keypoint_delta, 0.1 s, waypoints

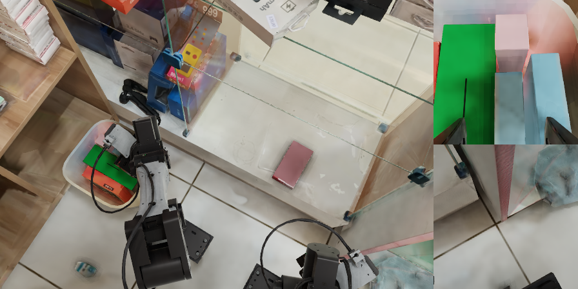R 259 894 36, 50 81 31, 54 -1 -84, 98. L -250 1017 353, -58 75 32, 50 1 87, 52. Camera 1065, 0 94 35, 100 0 0

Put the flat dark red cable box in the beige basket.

R501500499498500501499502502 L539449502536490551481501489
